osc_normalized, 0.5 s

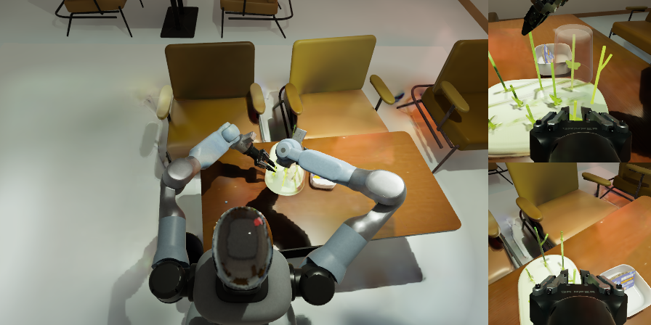R 623 -281 183, 59 -37 -72, -53 -85 0, 21. L 573 -162 80, -24 -75 -62, -95 30 0, 22. Camera -174 7 1234, 56 -1 -83, 0 -100 1

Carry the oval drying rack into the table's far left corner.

[0.028, -0.022, -0.035, 0.000, 0.000, 0.000, 0.63, -0.012, -0.042, -0.026, -0.009, 0.005, 0.001, 0.63]
